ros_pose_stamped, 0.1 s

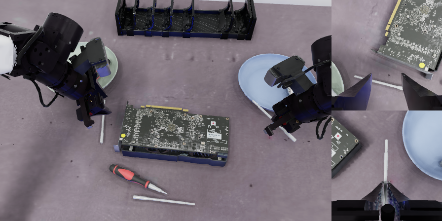R 354 -230 87, 31 27 -91, 64 -77 -1, 5. L 356 137 88, 26 -40 -88, -91 -40 -8, 41. Camera -38 -41 621, 59 7 -81, 11 -99 0
right_pose: {position: {x: 0.3545, y: -0.2299, z: 0.0873}, orientation: {x: -0.919, y: -0.332, z: -0.196, w: 0.077}}
right_gripper: {position: 0.0051}
left_pose: {position: {x: 0.3557, y: 0.1370, z: 0.0878}, orientation: {x: 0.806, y: -0.538, z: 0.226, w: 0.098}}
left_gripper: {position: 0.0406}

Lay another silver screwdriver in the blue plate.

right_pose: {position: {x: 0.3888, y: -0.2435, z: 0.0867}, orientation: {x: -0.944, y: -0.256, z: -0.201, w: 0.057}}
right_gripper: {position: 0.0000}
left_pose: {position: {x: 0.3239, y: 0.1246, z: 0.0850}, orientation: {x: 0.756, y: -0.615, z: 0.193, w: 0.115}}
left_gripper: {position: 0.0415}
